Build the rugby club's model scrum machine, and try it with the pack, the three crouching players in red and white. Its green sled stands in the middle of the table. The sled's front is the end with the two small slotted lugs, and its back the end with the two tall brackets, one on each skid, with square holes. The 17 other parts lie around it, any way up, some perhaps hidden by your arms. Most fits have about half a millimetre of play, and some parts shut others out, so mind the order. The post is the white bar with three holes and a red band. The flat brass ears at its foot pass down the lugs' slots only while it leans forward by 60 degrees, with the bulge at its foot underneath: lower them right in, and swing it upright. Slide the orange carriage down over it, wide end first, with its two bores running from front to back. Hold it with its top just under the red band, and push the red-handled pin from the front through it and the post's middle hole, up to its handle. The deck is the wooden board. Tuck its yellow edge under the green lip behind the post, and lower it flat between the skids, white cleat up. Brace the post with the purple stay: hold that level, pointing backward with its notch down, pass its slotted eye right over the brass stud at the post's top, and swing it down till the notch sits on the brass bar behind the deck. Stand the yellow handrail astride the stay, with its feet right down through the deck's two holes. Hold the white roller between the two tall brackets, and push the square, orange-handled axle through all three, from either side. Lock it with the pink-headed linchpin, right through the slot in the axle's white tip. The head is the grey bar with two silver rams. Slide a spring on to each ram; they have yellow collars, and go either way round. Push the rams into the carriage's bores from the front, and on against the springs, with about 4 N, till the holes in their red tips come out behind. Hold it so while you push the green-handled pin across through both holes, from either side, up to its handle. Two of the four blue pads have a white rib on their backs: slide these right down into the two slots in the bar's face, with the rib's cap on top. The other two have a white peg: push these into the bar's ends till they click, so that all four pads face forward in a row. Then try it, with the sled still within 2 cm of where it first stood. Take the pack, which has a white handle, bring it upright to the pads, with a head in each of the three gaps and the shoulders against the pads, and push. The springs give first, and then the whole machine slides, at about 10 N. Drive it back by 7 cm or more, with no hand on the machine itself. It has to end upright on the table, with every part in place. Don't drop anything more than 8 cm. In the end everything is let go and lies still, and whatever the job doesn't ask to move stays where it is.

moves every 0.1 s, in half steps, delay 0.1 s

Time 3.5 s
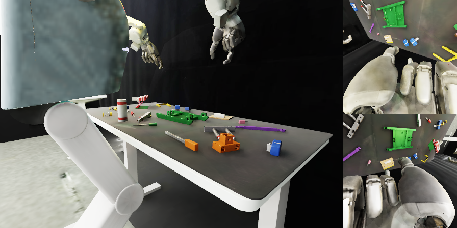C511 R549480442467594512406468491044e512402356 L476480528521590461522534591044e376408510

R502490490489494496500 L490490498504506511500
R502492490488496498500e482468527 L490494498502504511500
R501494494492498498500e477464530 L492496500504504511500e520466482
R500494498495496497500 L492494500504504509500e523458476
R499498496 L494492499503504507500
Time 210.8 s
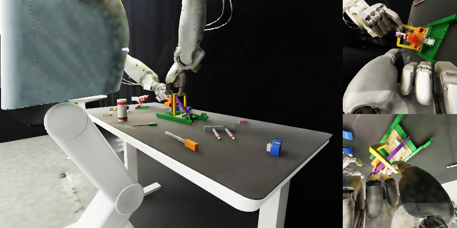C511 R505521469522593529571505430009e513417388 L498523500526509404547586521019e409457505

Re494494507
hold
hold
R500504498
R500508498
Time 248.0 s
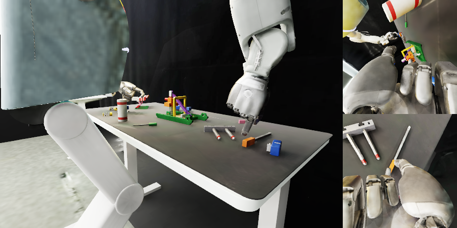C511 R557536380528575559582449525023e515421338 L447522492541540418575536555058e352444509

R500500498509520508500 L489498483505498497500
R500500498509518508500 L492500482505498495500
R500500500512522511500 L491498476508500493500
R498500498509518508500 L494498480505500497500
R499500496509518508500 L493498482505498497500
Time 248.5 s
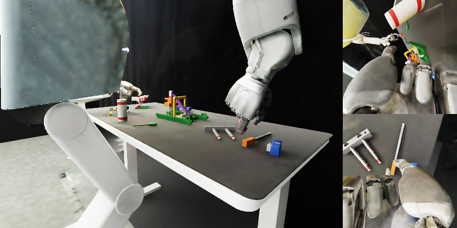C511 R557536380534572560589454506023e513425331 L445522487543542420576530557058e349443508

R500500498512524511500 L493498476508500493500
R500502498509520508500 L494498480505500495500
R500502498509518508500 L496498481505500495500
R500500498510522510500 L495498476507500495500
R498500498509518508500 L494498478505498497500
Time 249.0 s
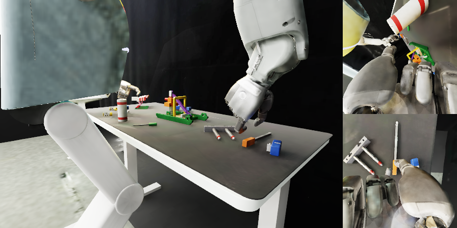C511 R557536380539570560591462484023e512428326 L443521481545545423577523559058e347443507

R500500498509518508500 L494498480505498495500
R500500498510524510500 L493498476508500493500
R498502498509520508500 L494498480505500497500
R498502498509518508500 L492498482505500497500
R500500498511522508500 L490498478508500493500
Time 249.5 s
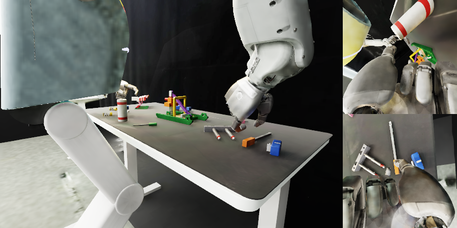C511 R557536380545568558589473462023e509431322 L442520475548547426578516560058e345443506

R500500498509518506500 L492498480505498495500
R500502498509518508500 L492498482505498497500
R500502498510522510500 L488498481505500495500
R498502498509520508500e486516479 L490498481505500495500
R498500498507518506500e484516478 L489500485505500495500
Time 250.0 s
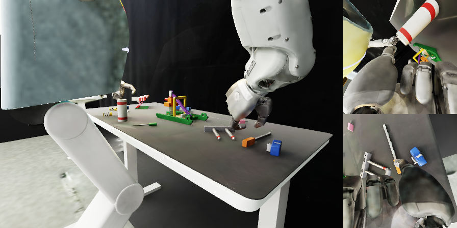C511 R557536380551566555581484444023e508433319 L439520470551548428578509561058e344442505

R499500496507516508500 L486500489505500497500
R500500500507514506500 L486498489505500497500
R500502500507514506500 L488500491505498497500
R500502498505512505500 L489504492
R500500498505512505500e489512485 L489506494502500498500
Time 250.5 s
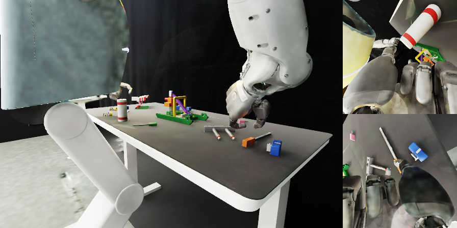C511 R557536379554566552574493433023e505435316 L436520467553549431578504562059e342442504

R500500498505510505500e489512485 L491506496
R497502495503510505500 L491504496503500496500
R498502498504510503500 L493504494
R500500500504508503500 L493504494
R500500500 L495504497502500498500
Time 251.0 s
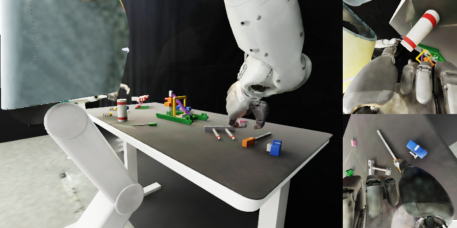C511 R557536379557566550567498426023e504437314 L434521466554549431578502562059e343443504

R500504498502502500500 L498506500
R500506498 L498508500
R500508500 L498506498
R500508500500502502500 L500506498
R500508500e498508498 L500508500
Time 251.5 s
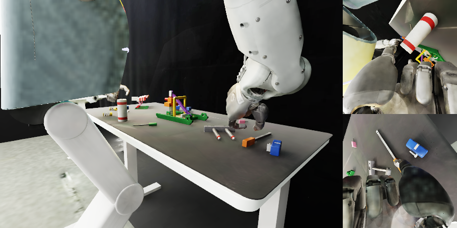C511 R557537379557566550566500425023e504437315 L434523466554550432578500562059e343443505

R500508500e496510497 L498508500
R497510495500502500500 L498508500
R500508498 L500508500
R500506500 L500508500e496508497
L500504500e493506494
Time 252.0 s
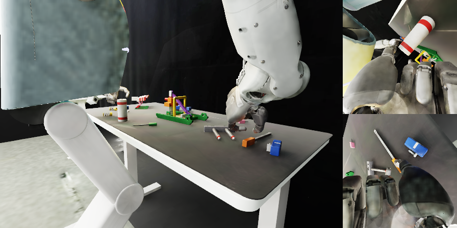C511 R557539379557565549565500424023e504438315 L434525466554550432578500562059e345444505

L496504497
hold
hold
hold
R504508501
R505514503500500502500
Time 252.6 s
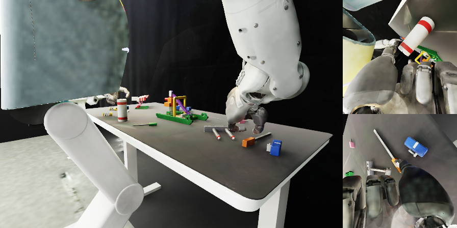C511 R557539379557565549565500424023e505438316 L434525466554550432578500562059e344445505

R505514505
R505512505
R504512503502500502500
R504512503e500516500
R502510502e495518495
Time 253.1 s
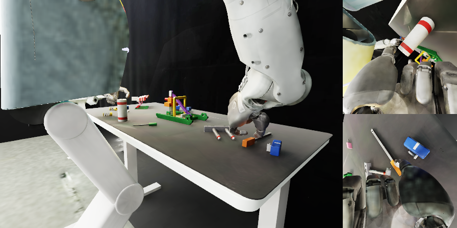C511 R559542381556566550565502424023e508439320 L434525465554550432578500562059e344445505

R501510496
R502508500
R502508502
R502506502
R502506502e495512495
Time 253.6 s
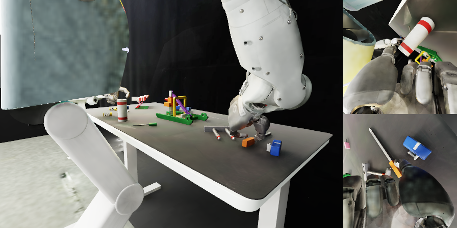C511 R559545381556566550565502424023e508442321 L434525465554550432578500562059e344445505

R502508502e495514495
R501510496
R502508500
R502506502
R502506502
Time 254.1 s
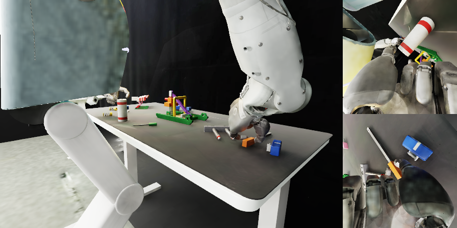C511 R560547381556566550565502424023e508445321 L434525466554550432578500562059e344445505

R502508502
R502508502e495514495
Re491512492
R499504494
hold
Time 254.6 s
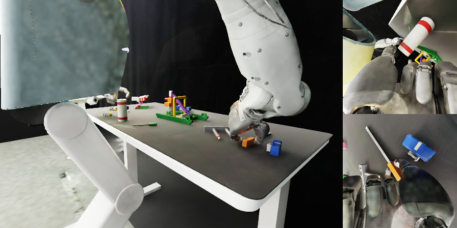C511 R560548382556566550565502424023e508446321 L434525466554550432578500562059e344445505

hold
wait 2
R498500500500500500493
R498502500498500500493
hold
hold
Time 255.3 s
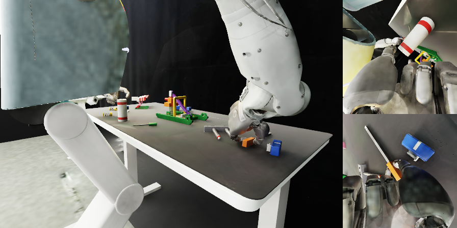C511 R560548382556567549565501424018e508447321 L434525466554550432578500562059e344445505

R500502500
hold
Re493510492
Re493508492
R497504495
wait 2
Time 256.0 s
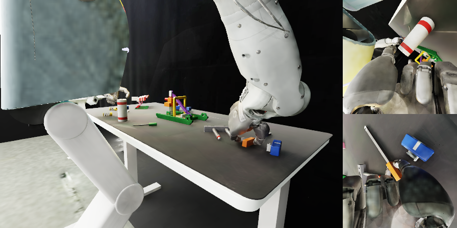C511 R560549381556567549565501424018e507447320 L434525466554550432578500562059e344445505

hold
R498502500500500500484
R500502498500500500484
R500500498500500500491
R500500500500500500491
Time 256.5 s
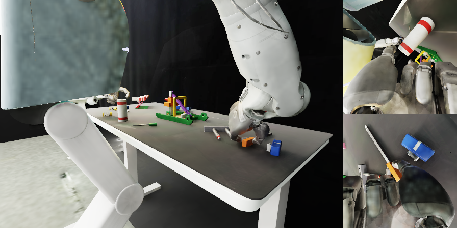C511 R560549382556566549565501424012e507448320 L434525466554550432578500562059e344446505

R500500500500500500491
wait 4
L500506498
L503514495
L506516493
L506512493
L503512495
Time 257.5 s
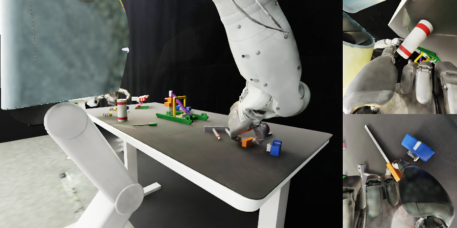C511 R560549382556566549565501424012e507448320 L434528465554550432578500562059e346447506

L503512496
L503508496
L503506496
L503508496
L503508496
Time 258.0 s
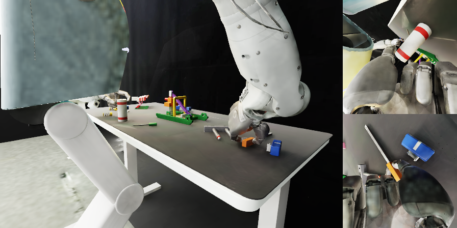C511 R560549382556566549565501424012e507448320 L435530464554550432578500562059e348449506

L503506496
L503506496e495510495
L503508496e493512492
L499510496
L501508496
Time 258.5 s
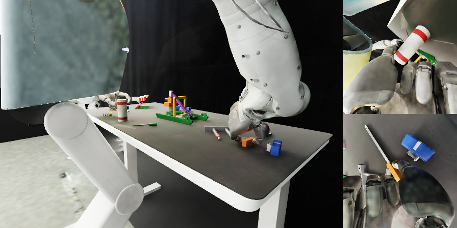C511 R560549382556566549565501424012e507448320 L436532463554550432578500562059e348452506

L503506496
L502506498
L502506498
L503506496
L502504498
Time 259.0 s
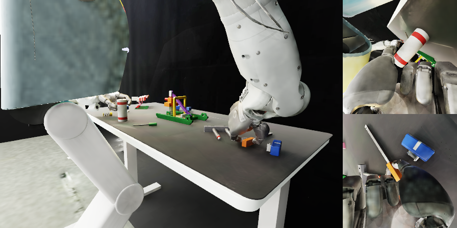C511 R560549382556566549565501424012e507448320 L436534462554550432578500562059e350453506

hold
hold
hold
L500500498500502500460
L500500500500502500460
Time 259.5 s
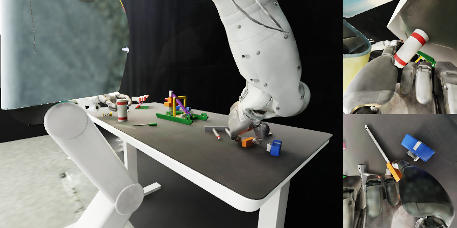C511 R560549382556566549565501424012e507448320 L436534462554550432578500562050e350454506

L500500500500500500462
L500500500500500500462
L500500500500500500462
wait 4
R492482500 L500478502
R485462501 L499456504
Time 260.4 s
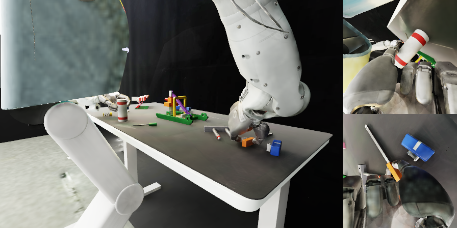C511 R559548382556566549565501424012e507447320 L436533462553550432579501562041e349453506

R483470505 L503460505
R480488508 L505470503
R478492510 L508472502
R478492510500498498491 L508472502
R478494508 L508472500
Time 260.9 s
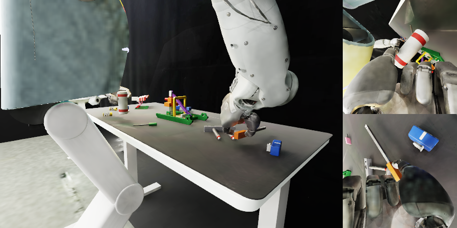C511 R553543383556566550566501424012e503444314 L437524462554550432578501562041e345447505

R476494509 L508474500
R476492509 L508474500
R484494507502500500491 L506478501
R484496507 L506482501504502499490
R478498510 L508484500506504499490
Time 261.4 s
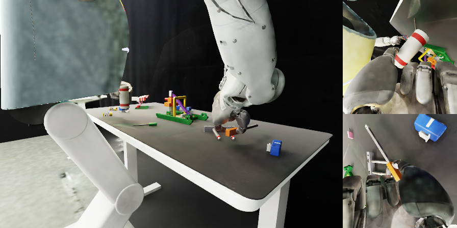C511 R547541386556566551566501425012e501442312 L440517462553550432579500561041e342444504

R476498509 L508484500508506500490
R474498509502498500491 L508482500508506500490
R474498509 L508482500508506500490
R476498509 L508482500508506500490
R476498509 L508482500509504498490
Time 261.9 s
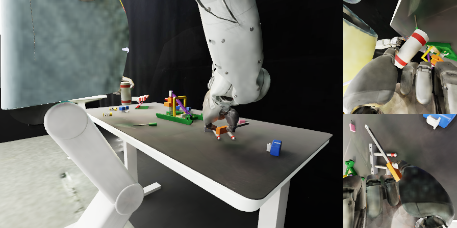C511 R540541389555565552567502426012e500441310 L442513462549555433582496557041e341442503

R482498507 L506488499506504499490
R482498507 L508490500506504499490
R476500509 L511490498508504500490
R474500509500498500491 L513490499508506500490
R476498509 L513490499508506500490
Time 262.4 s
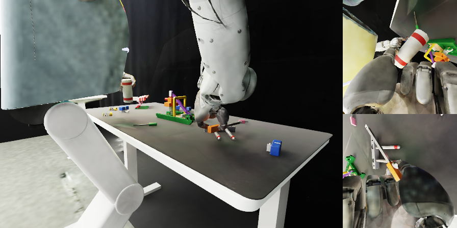C511 R534540391555565552568502426012e499441309 L444510462547560435585491553041e341441503

R476498509 L513490499508506500490
R474500509502500500491 L513488499509506498490
R474500509 L513488499509506498490
R482500508 L509492498506504499490
R482500507 L509494498506504499490
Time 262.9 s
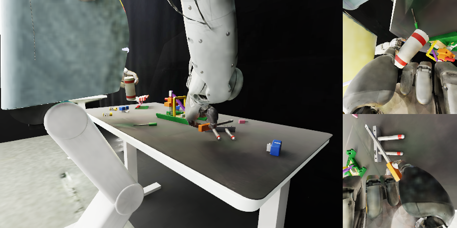C511 R528540394555565553568503427012e498441309 L447508462544564437587487548041e342441504

R478500510500498500491 L513494499506506499490
R476500509 L515492497506506499490
R473500511 L515494497508506500490
R473500511 L515494497509506498490
R474500509502498500491 L515492497509506498490
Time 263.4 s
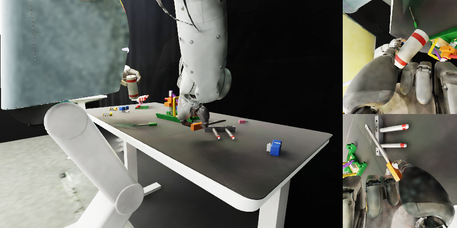C511 R521540396554565554569503427012e498441308 L450507461541568439589484542041e343442505

R474498509 L515492499508504500490
R482498508 L511494498506504499490
R482500507 L511496498506504499490
R476500509 L513496497508506500490
R473500511 L515496497508506500490
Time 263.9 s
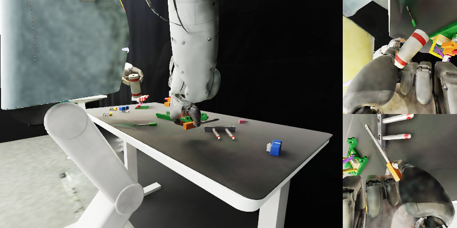C511 R515540399554564555569504428012e498441309 L454505461539572442591481537041e346443506

R475500511502498500491 L516494499508506500490
R475500511 L516494499508506500490
R473500511 L515496497509506498490
R473502511 L515496497509506498490
R482500508 L511496498506504499490
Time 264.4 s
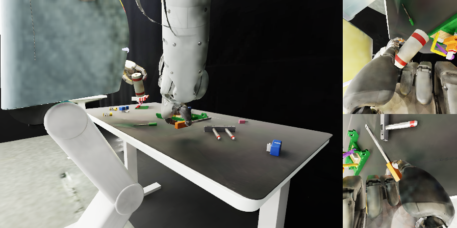C511 R509540401553564556570504429012e499441309 L457504460536576446593478531041e349444508

R482500508 L511496498506504499490
R476500509500498500491 L515498499506504499490
R473500511 L516498499506504499490
R475502511 L515496497508506500490
R473502511 L515496497508506500490
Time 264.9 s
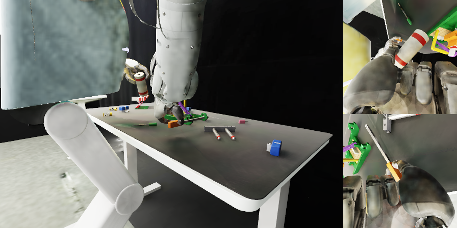C511 R502540404552564556571504429012e500443310 L461504460534579449594476525041e353445509

R473500511502498500491 L517496497509506498490
R473500511e498512500 L517496497509506498490
R480500508e496510497 L513498499506504499490
R478504506 L511498498506504499490
R477502512 L515498499508504500490
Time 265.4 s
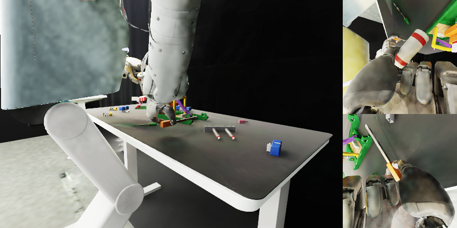C511 R496540407552563557571505430012e500445311 L465503459532583453595474519041e357446511

R475502511 L516498499508506500490
R475502511500498500491 L515498497508506500490
R475504513 L515496497509506498490
R473504513 L517496497509506498490
R473502511502498500491 L517498497508506500490
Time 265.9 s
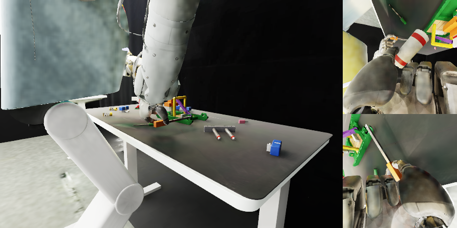C511 R490541410552563558572505431012e502448314 L468503459530586458595472513041e361446512

R482502508 L511498498506504499490
R492508509 L517498497508506500490
R496514509 L525498497513508499490
R496516511 L530496494515510497490
R496516511 L529498496515510499490
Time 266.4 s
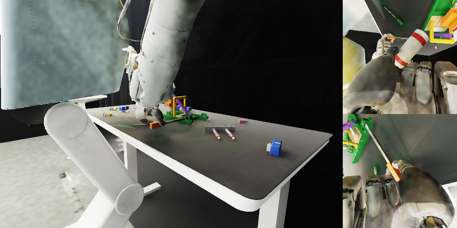C511 R487543412551563559572505431012e503451316 L474502459528589465596471503041e368447513

R496510507e496514501 L529498496515512499490
R500502502e491508494 L528498494515512499490
L528498494515510499490e535508501
L527498496515510499490e533508501
L515500497508506500490
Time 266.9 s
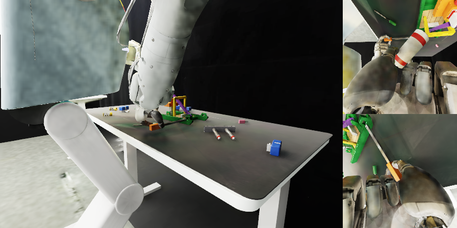C511 R486545413551563559572506431012e503454317 L482502458525594475595471489041e378447514

L517498495509506498490
L525500497515510499490
L528500494515510499490
L528500494515510499490
L527500496515510499490
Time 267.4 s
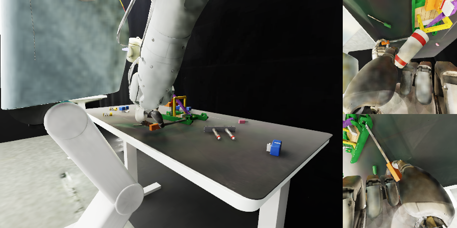C511 R486545413551563559572506431012e503454317 L487502457525595483594472480041e385447514

L527500496515510497490
L527502496515512499490
L528502494515512499490
L528502494516510499490
L527504496516510499490
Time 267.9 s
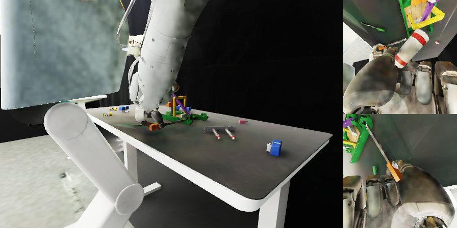C511 R486545413551563559572506431012e503454317 L494503457525597494591475467041e395446513

L527504496515510499490
Re491506492 L528504494515510499490
Re491506492 L515500495508506500490
L517502497508506500490
L525506499513508499490
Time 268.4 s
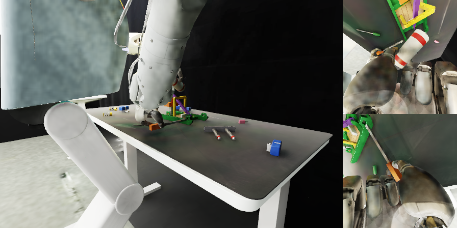C511 R486545413551563559573506431012e502454316 L501504456525597505588480457041e405443510

L526506493515512497490
L526506493515512499490e540470486
L526508493515510499490e543466482
L527508496515510497490
L527510496515510499490
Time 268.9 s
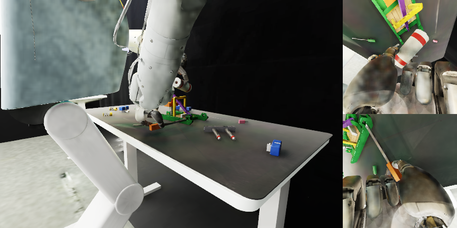C511 R486545413551563559572506431012e502454316 L508506455527595516583485446041e414438506

L526510495515510499490
L524512495515510499490e537472477
L521516496515512499490e538466473
L523514497517512497490
L521516496516510499490
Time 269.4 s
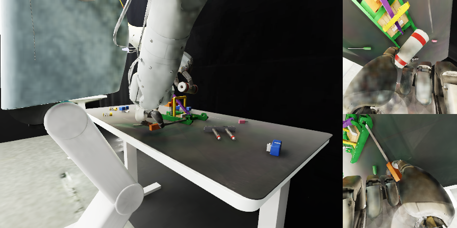C511 R486545413551563559572506431012e502454316 L515510454530592526577493437041e423433500

L517520495515510499490
L515524497513510499490e533476470
L511524496512508500490e533472468
L515520497515508499490
Re491506492 L511516496511508498490
